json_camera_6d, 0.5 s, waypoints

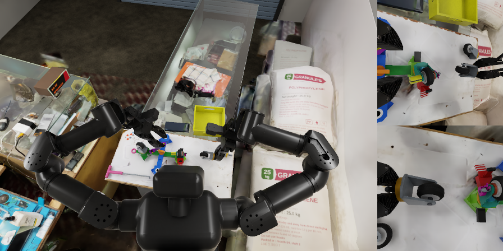R 137 161 1113, -33 65 68, 7 -70 71, 10. L -125 75 1084, 60 51 62, -12 82 -56, 43. Camera 1091, 3 -55 -84
{"right": {"position": [0.137, 0.161, 1.113], "rotation": [-0.941, -0.280, -0.189, 0.068, -0.705, 0.706], "gripper": 0.010}, "left": {"position": [-0.125, 0.075, 1.084], "rotation": [0.794, -0.262, -0.549, -0.121, 0.817, -0.564], "gripper": 0.043}}

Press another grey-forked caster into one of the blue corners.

{"right": {"position": [0.029, 0.083, 1.106], "rotation": [-0.759, -0.421, -0.496, -0.200, -0.574, 0.794], "gripper": 0.000}, "left": {"position": [-0.077, 0.006, 1.039], "rotation": [0.888, -0.194, -0.417, -0.093, 0.813, -0.575], "gripper": 0.050}}
